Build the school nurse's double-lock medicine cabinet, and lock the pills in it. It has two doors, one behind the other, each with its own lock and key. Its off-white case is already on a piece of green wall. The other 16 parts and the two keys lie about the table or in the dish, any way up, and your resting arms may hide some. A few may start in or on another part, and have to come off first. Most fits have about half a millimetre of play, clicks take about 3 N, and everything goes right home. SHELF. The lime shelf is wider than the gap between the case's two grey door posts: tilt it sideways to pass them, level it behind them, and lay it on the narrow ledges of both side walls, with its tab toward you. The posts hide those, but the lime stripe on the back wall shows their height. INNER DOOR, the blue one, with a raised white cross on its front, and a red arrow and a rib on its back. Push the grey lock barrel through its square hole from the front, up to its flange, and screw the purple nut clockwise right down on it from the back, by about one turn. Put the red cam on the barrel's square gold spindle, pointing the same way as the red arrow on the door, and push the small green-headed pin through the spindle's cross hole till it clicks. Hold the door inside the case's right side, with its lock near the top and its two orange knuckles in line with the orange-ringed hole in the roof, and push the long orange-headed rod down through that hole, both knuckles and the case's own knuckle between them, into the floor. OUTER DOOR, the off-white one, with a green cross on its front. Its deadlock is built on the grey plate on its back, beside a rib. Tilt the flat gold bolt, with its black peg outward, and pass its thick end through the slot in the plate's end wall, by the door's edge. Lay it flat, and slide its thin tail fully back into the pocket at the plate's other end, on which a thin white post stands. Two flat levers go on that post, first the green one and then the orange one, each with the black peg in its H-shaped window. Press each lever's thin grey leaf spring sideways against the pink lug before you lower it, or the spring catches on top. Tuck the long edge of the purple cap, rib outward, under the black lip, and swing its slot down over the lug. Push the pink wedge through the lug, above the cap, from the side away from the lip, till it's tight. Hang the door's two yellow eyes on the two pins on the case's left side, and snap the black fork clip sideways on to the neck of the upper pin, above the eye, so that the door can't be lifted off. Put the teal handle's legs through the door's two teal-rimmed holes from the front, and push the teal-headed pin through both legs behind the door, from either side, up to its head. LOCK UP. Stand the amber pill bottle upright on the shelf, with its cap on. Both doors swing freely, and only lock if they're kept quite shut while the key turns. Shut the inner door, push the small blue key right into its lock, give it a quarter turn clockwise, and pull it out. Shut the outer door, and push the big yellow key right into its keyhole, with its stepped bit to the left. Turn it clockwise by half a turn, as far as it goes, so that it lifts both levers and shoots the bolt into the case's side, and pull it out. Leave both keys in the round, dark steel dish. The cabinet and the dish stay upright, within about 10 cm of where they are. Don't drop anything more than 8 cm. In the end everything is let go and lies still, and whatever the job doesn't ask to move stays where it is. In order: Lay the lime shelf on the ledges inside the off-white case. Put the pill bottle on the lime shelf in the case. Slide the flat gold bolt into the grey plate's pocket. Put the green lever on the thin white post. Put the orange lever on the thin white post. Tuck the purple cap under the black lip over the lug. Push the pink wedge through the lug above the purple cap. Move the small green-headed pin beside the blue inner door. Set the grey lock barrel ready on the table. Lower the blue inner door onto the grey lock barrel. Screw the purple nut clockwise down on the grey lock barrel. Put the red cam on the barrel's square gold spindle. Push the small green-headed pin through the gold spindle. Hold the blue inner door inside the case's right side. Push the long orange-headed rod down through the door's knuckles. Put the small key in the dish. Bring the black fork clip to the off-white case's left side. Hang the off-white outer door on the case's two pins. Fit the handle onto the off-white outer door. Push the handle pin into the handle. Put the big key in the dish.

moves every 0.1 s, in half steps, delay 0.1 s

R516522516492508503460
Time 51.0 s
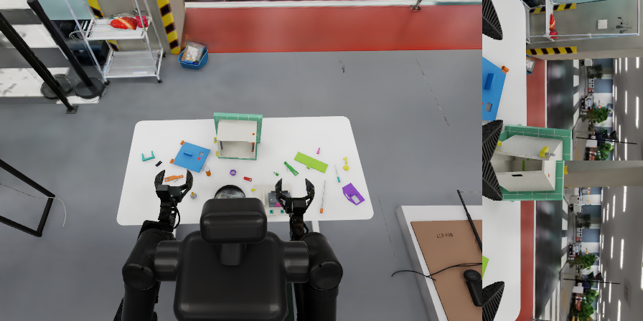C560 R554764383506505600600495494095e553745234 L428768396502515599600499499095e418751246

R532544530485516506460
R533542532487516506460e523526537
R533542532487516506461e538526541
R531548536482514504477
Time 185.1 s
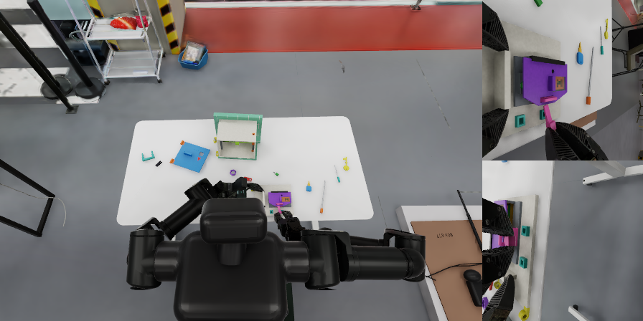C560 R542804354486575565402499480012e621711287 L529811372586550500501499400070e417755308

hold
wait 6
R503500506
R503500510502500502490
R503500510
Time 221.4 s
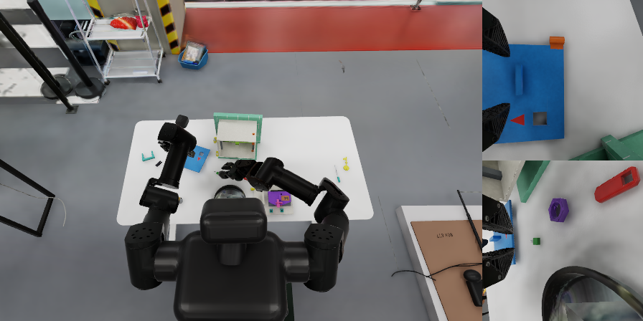C560 R473800406438570535450500413019e576735333 L428804430510597524594499465061e429734342

L503514508
L503512506
L503512508
L505512507
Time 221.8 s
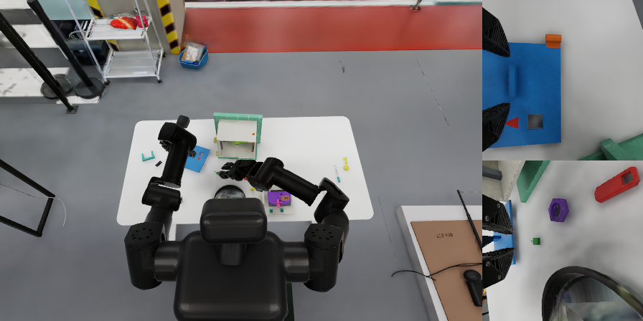C560 R473800406438570535450500413019e576735333 L429807432510597524594499465061e432732343

L505512505
L503508504
L500504502
hold
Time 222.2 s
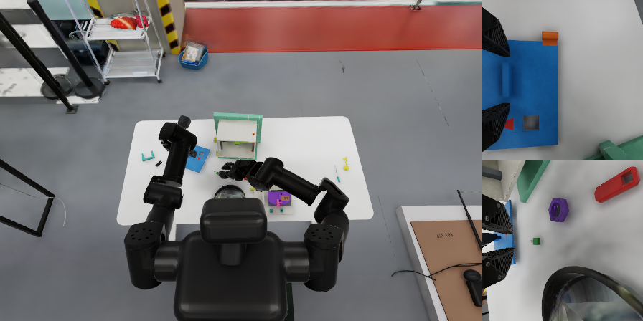C560 R473800406438570535450500413019e576735333 L429809433510597524594499465061e433731344

hold
hold
hold
L500500500500498502460
L500500500500498502460
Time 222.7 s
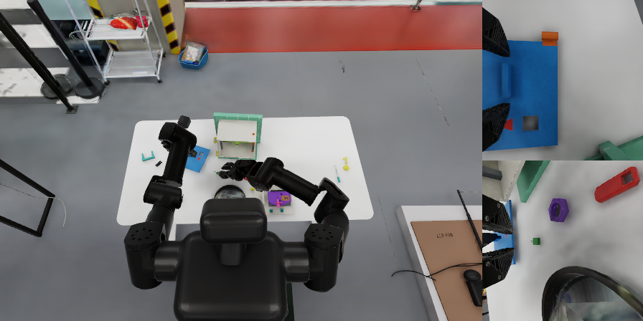C560 R473800406438570535450500413019e576735333 L429809433510597524594499465057e433731344

L502500500500500500460
L498498500500500500460
L498498500500500500460
L498500500500500500460
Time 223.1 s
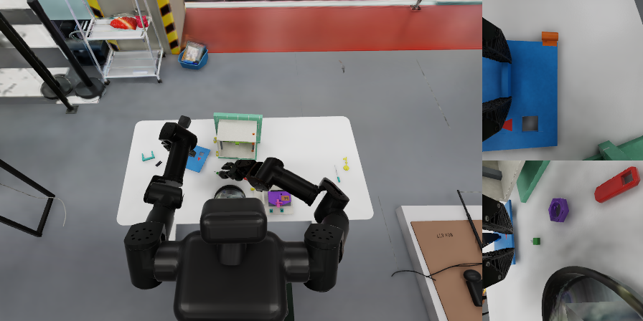C560 R473800406438570535450500413019e576735333 L430809433510597524594499466044e433731345

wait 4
L500470500
L500440500
L501436504502508502490
L503452495502518502490
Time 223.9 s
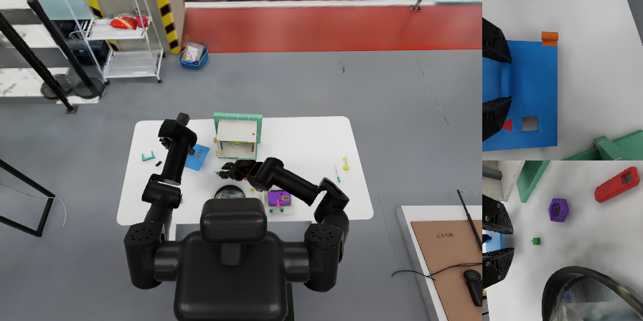C560 R473800406438570535450500413019e576735333 L430802433511597523594498465044e431730344

L501476482500528502490
L502490473501536504490
L504498469500540502490
L506498471500540502490
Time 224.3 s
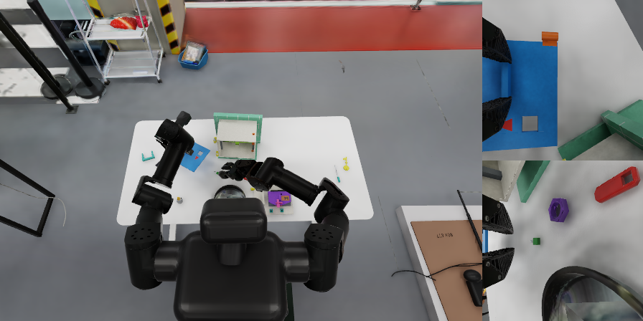C560 R473800406438570535450500413019e576735333 L431797429515597521584498446044e422733341

L506496471500540502490
L510496470500540500490
L506498471500538500490
L506498471500538500490
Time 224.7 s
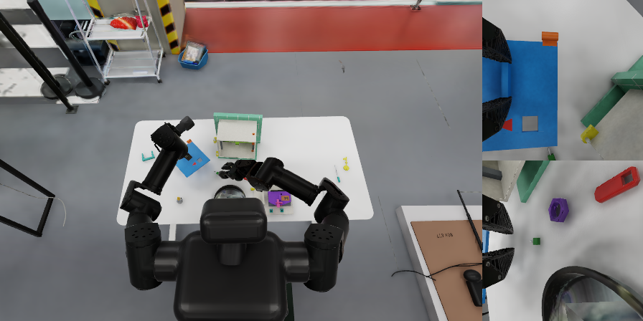C560 R473800406438570535450500413019e576735333 L432795424520597516565499424044e412735335

L508496471500540500490
L506496469500540500490
L506496469500538500490e455486484
L506496469500538500490e458480486
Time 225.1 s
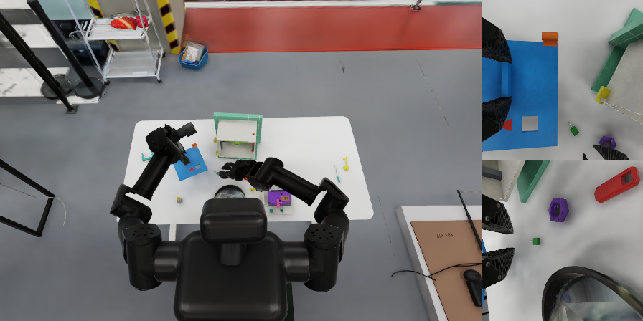C560 R473800406438570535450500413019e576735333 L433794418525596509540499408044e404735331

L502494473500540502490
L504494473500538502490
L506494473500538500490
L506494471500538500490
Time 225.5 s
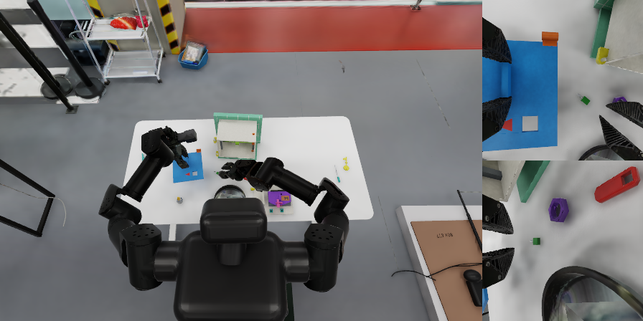C560 R473800406438570535450500413019e576735333 L434793412526597502512499401044e397731329

L504496471498538500490e471476496
L506496471498540500490e474472500
L500496474500538502490
L502496471500538502490
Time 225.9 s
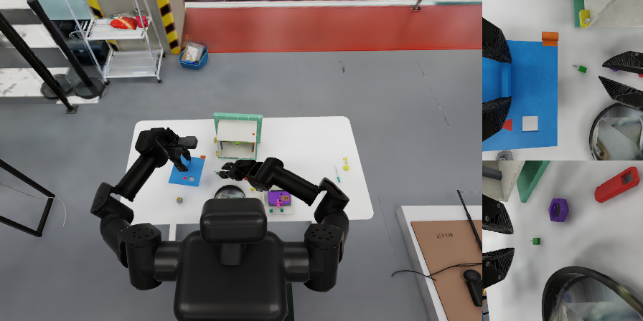C560 R473800406438570535450500413019e576735333 L436792406525597494483499402044e392727328

L504496471500538500490
L504494473500538500490
L502496473500538500490e487474508
L502496473500538500490e487472510
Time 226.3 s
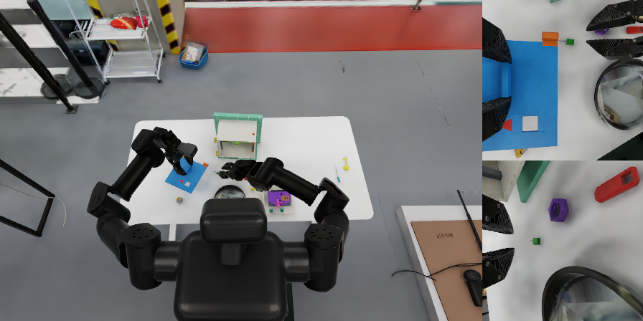C560 R473800406438570535450500413019e576735333 L437791400523597488455499411044e390725328

L498496474500536502490
L504496471498538502490
L504494473498538500490
L507494475500538500490
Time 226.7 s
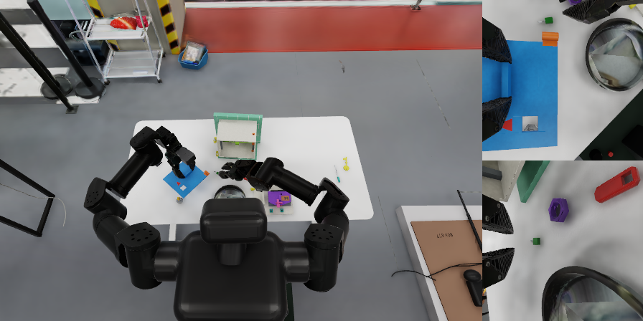C560 R473800406438570535450500413019e576735333 L438789394518597482432499427044e389721330

L505496475500538500490e498474516
L506496473498538500490e499470518
L498496474500538502490
L502496473500538502490
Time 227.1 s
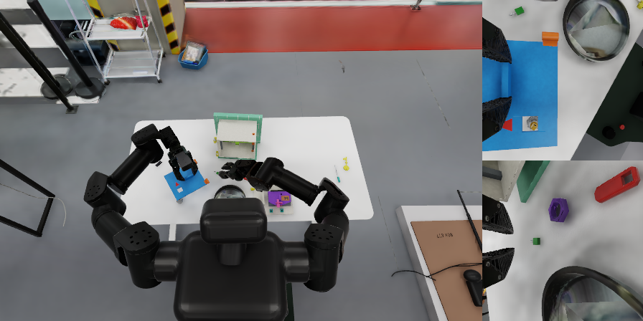C560 R473800406438570535450500413019e576735333 L439788389512597477414499450044e389717333

L508494473500538500490
L509494475500538500490e507476519
L506496473498538500490e505470522
L500494474498540502490
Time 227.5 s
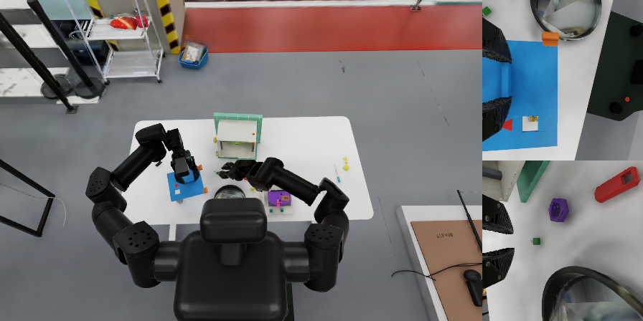C560 R473800406438570535450500413019e576735333 L441787383505597475403499476044e391715335

L503504475500536502490
L507512477500534500490
L502526486500520500490e510486515
L501534496e508482513
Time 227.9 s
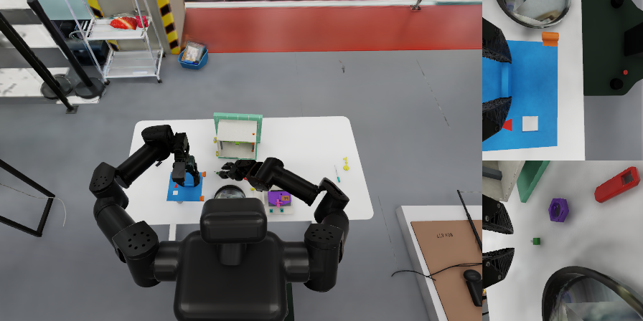C560 R473800406438570535450500413019e576735333 L442788378499597474400499501044e393713338

L492530499
L498528498
L504522497498502500490
L502518498e507494509
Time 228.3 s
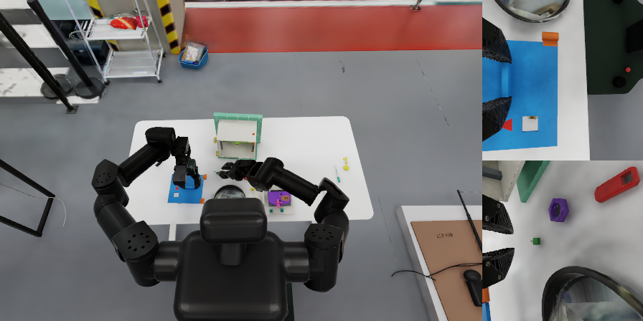C560 R473800406438570535450500413019e576735333 L441794378498597475400498502044e394712339

L502518498e505490507
L496516501
L500516498
L502514498
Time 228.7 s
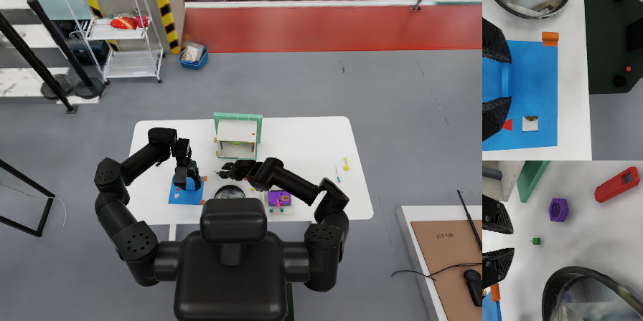C560 R473800406438570535450500413019e576735333 L441797378497597474400498503044e395711340

L504508497
L504502499
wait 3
L502510500
L502518498
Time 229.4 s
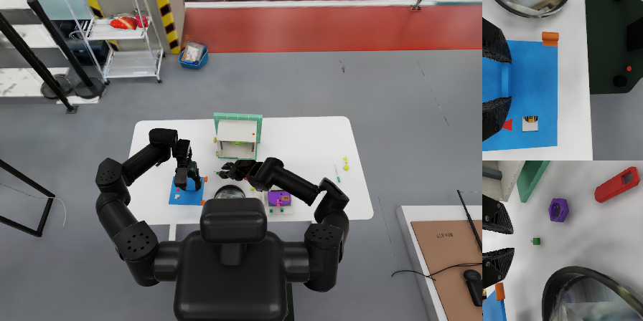C560 R473800406438570535450500413019e576735333 L441799378498597474400498503044e395712340

L500518498
L500510500
L500508500498502502490
L500512500
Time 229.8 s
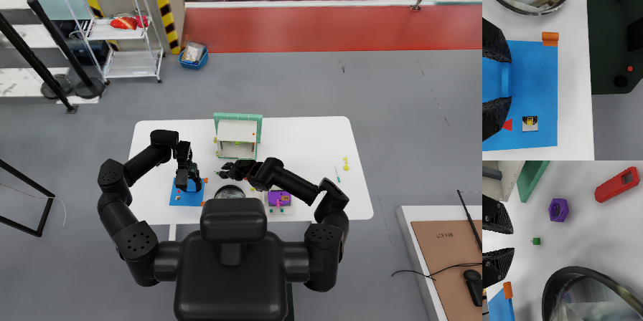C560 R473800406438570535450500413019e576735333 L441801378497596474400498503044e396713341

L500516498
L498516498
L500508498
hold
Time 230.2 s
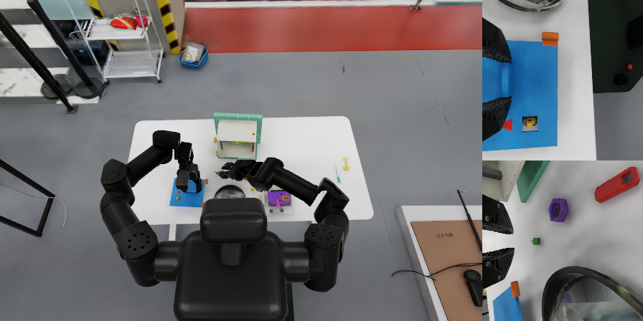C560 R473800406438570535450500413019e576735333 L441804378496596473400497504044e398714341

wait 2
L500510500
L500518500
L500514500
L500510500
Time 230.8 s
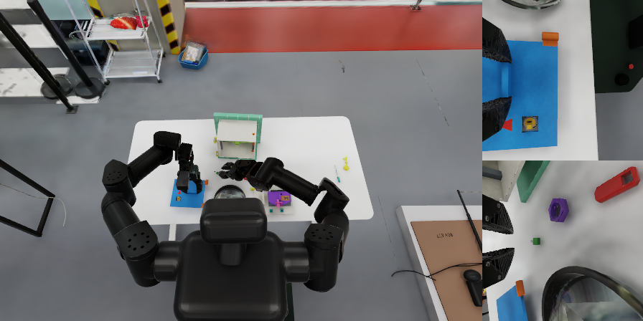C560 R473800406438570535450500413019e576735333 L441806378496596473400497504044e399715341

L500512500
L500514498
L500514500
L500514500
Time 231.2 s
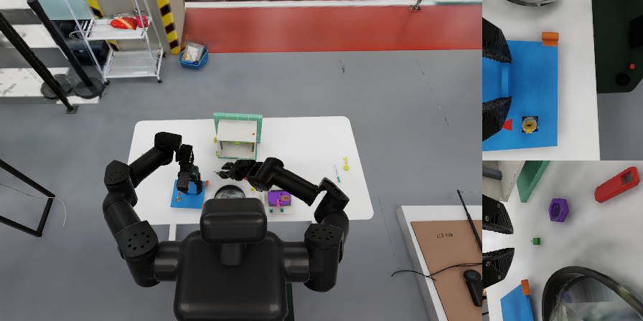C560 R473800406438570535450500413019e576735333 L441808378496596473400497504044e400716342

L500510500
L500506500
L500504498
L500504498
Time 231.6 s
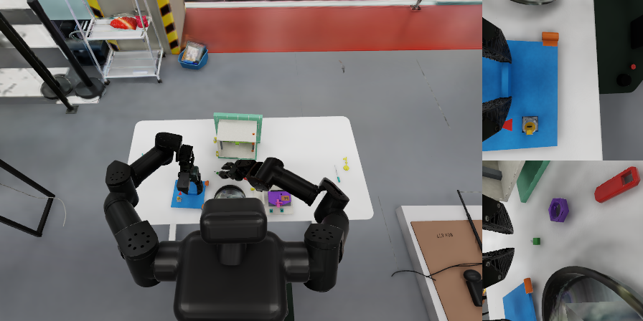C560 R473800406438570535450500413019e577735333 L441809378497596473400498504044e401717342

L500504498
L500504498
L500504498
L500504498
L500504498
L500504498
L500504498
L500504498
L500504498
L500504498
R522490481 L500504498
R543478464 L500504498
R550474455 L500504498
R524482470 L500504498
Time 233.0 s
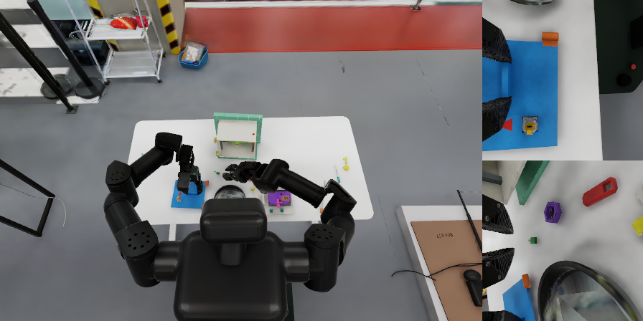C560 R479797401439570536450500413019e583735330 L441809378497596473400498504044e401717342

R526484470 L500504498
R541478460 L500504498
R552474454 L500504498
R526482470 L500504498
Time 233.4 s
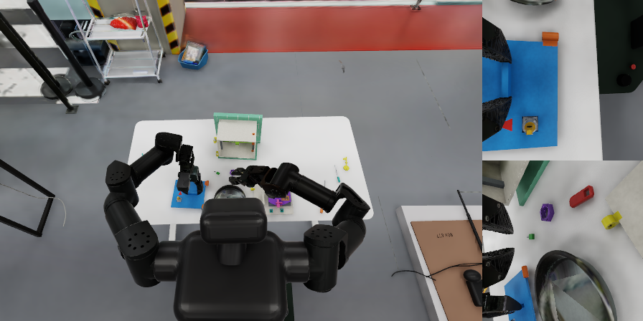C560 R487793394438570535450500413019e592732325 L441809378497596473400498504044e401717342

R526484470 L500504498
R539478460 L500504498
R550474455 L500504498
R526482472 L500504498
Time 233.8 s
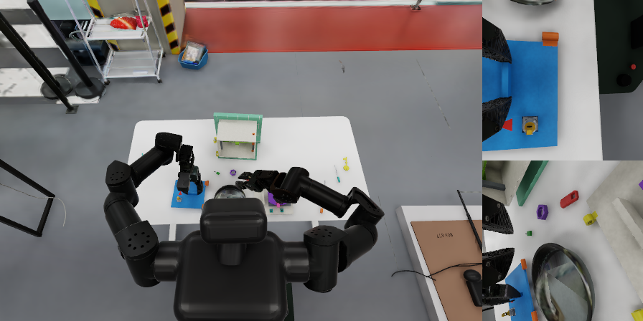C560 R495789387439571535450500413019e600729319 L441809378497596473400498504044e401717342

R526482472 L500504498
R539476460 L500504498
R547476459 L500504498
R526484472 L500504498
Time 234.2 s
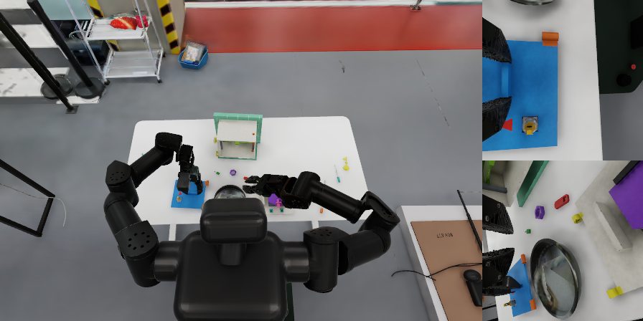C560 R503785380438570535450500413019e608723312 L441809378497596473400498504044e401717342

R521486477 L500504498
R521486475 L500504498
R523486477 L500504498
R515488480 L500504498
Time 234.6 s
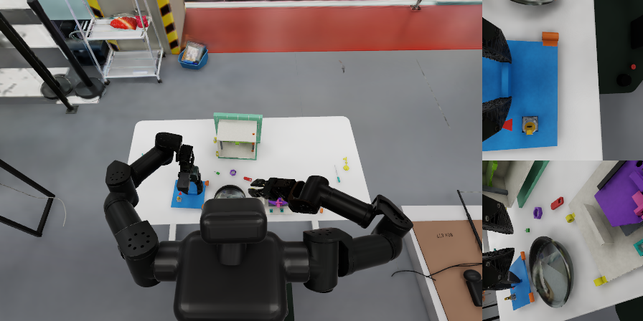C560 R508782375439570536450500413019e614718307 L441809378497596473400498504044e401717342

R512492484 L500504498
R508494487 L500504498
R509494489 L500504498
R509494489 L500504498
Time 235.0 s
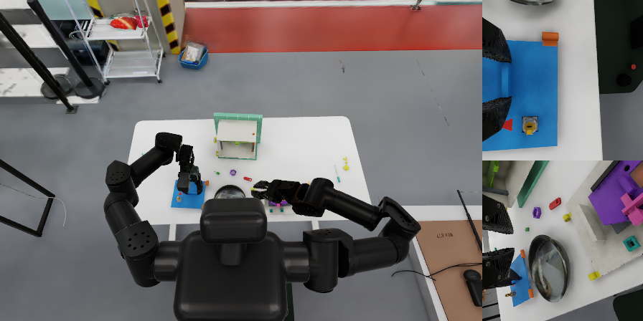C560 R511781373439570536450500413019e616714304 L441809378497596473400498504044e401717342

R509494489 L500504498
R509494489 L500504498
R503496492 L500504498
R499498496 L500504498
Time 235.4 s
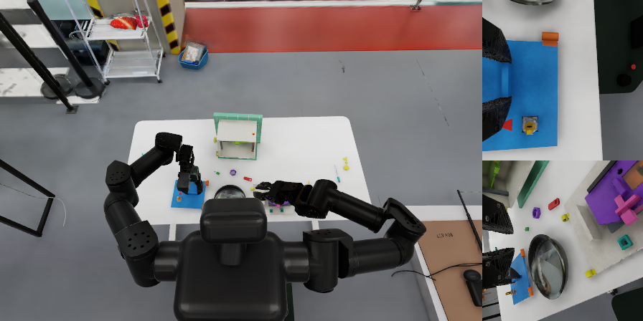C560 R513780371439570536450500413019e618712302 L441809378497596473400498504044e401717342

R498498498 L500504498
L500504498
L500504498
L500504498
L500504498
L500504498
L500504498
L500504498
L500504498
L500504498
L500504498
L500502498
L502500500
L502502500500500500514
L500502500500502500514
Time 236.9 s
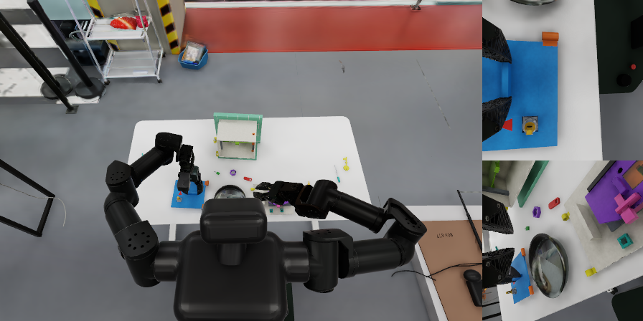C560 R513780371438570535450500413019e618711302 L441809378497596473400497504044e401717342

L500502498500500500512
L500500500500500500506
hold
hold
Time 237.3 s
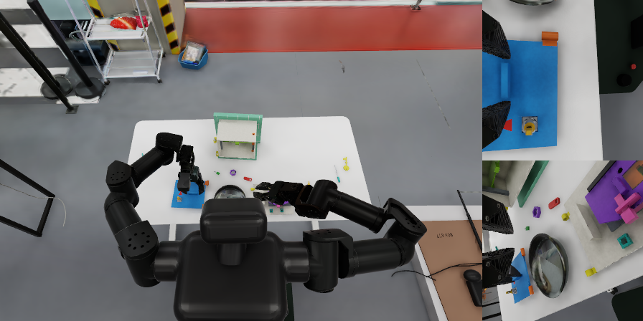C560 R513780371438570535450500413019e618711302 L441810378496596473400497504056e401716342

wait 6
L500472500
L500444500
L510442511504494501491
L520454515504488501491
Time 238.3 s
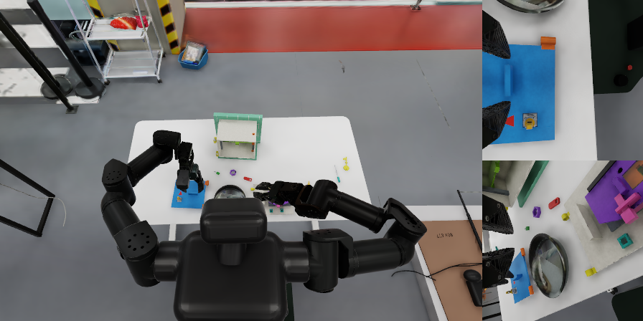C560 R513780371438570535450500413019e618711302 L442803378497596473400497503056e399714342

L542476522506480501493
L554494537508472503500
L546500526506480503500
L546500524506480503500
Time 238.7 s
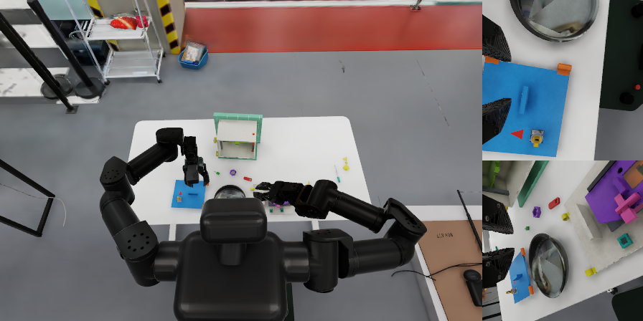C560 R513780371438570535450500413019e618711302 L450799384499597478401496487048e399713342

L553502533508472503500
L546500524506480501500
L546500524506478501500
L553502533509470505500
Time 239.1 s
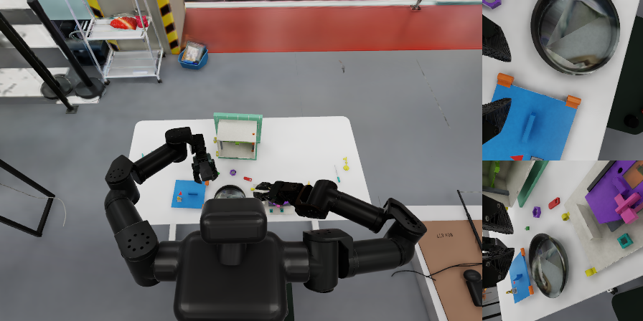C560 R513780371438570535450500413019e618711302 L459799390500598483405495470048e402714344

L550500523506480503500
L548500524506480501500
L551502533508472503500
L548502524506480501500
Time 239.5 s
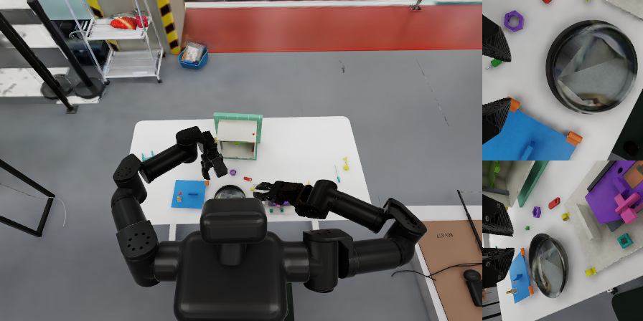C560 R513780371438570535450500413019e618711302 L469799397501599489413495452048e408716346

L546500524506480501500
L543502530508474503500
L548500524506478503500
L524502511502488502500
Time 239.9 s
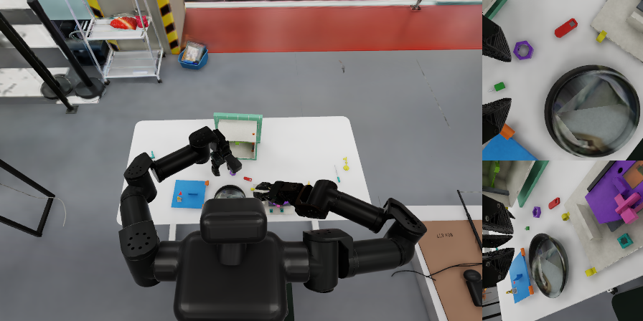C560 R513780371438570535450500413019e618711302 L479799403500600494422497438048e415718348

L516502512502490502500
L516502516504486501500e519494507
L524500511504488501500e521494509
L516500510502492502500
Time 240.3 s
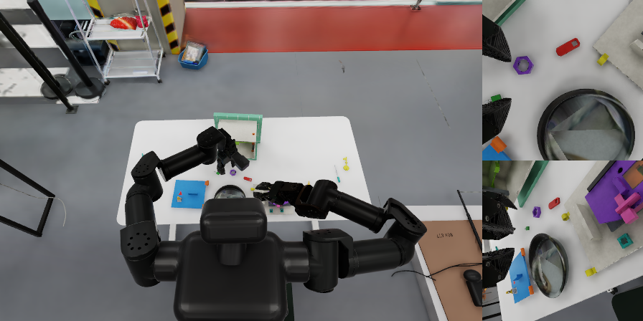C560 R513780371438570535450500413019e618711302 L484799406500600497428498431048e420718350

L513502508502494502500
L509500509502492502500
L511500509502494500500
L511500509502494500500
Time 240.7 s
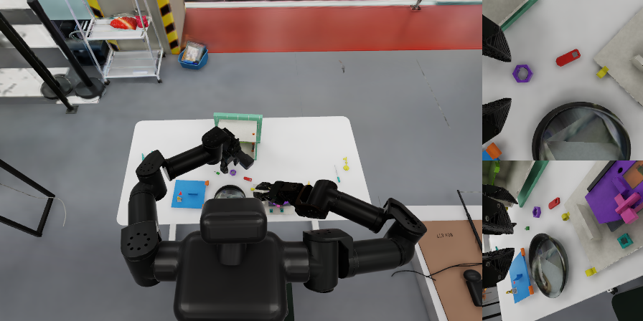C560 R513780371438570535450500413019e618711302 L486799407499600498431498427048e424718351

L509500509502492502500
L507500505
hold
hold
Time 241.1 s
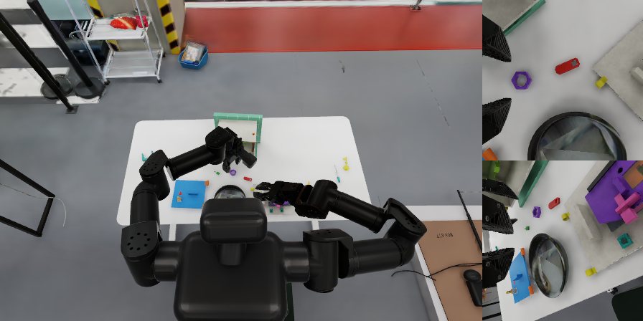C560 R513780371438570535450500413019e618711302 L488799409499600499434499425048e426718351

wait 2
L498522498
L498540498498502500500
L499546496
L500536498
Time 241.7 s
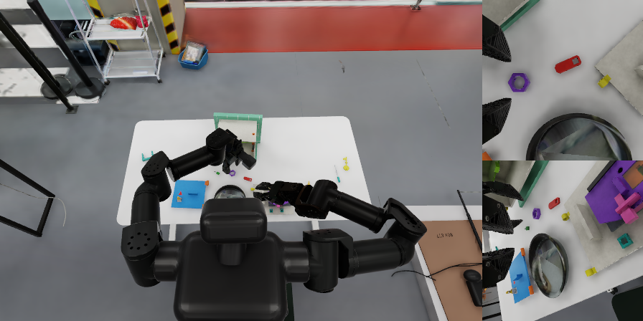C560 R513780371438570535450500413019e618711302 L488804409499600499433498426048e427719350

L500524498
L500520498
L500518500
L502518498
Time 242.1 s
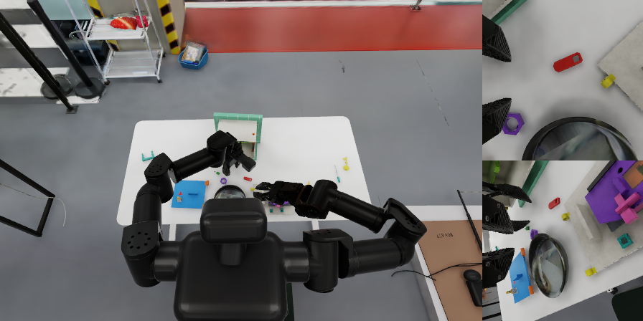C560 R513780371438570535450500413019e618711302 L488809409499600499433498425048e429721350

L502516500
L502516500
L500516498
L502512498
